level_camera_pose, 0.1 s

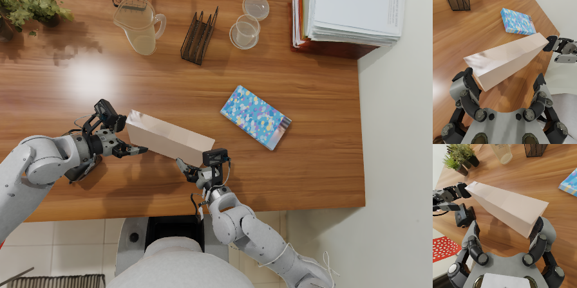R 50 748 30, -42 50 76, 88 43 21, 113. L -122 749 91, 80 51 32, 56 -42 -72, 114. Camera 921, 16 98 9, 99 -16 0
R513687257458550576588543521113 L469687273580551532556458428114

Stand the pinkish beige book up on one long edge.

R513685259457543579588539527110 L474685272583543535552462424110
